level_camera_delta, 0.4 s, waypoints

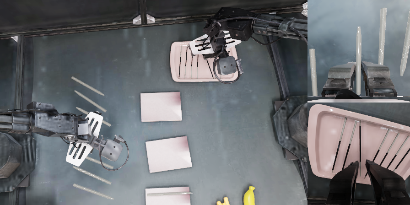R 166 896 463, -1 100 0, -97 -1 -26, 10. L -205 923 178, 1 100 0, -38 1 -92, 8. Camera 937, -1 95 32, 100 1 0

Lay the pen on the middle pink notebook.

R502514505500500500501 L500500500500500500492
